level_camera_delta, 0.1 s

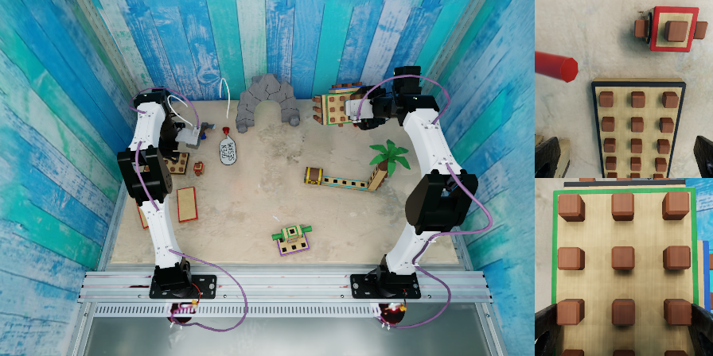R 258 692 641, -48 64 60, -9 -72 69, 77. L -341 852 605, 0 100 4, -4 4 -100, 90. Camera 943, -2 87 49, 100 2 0

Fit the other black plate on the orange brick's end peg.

R500500500500500500459 L502502492496500500501
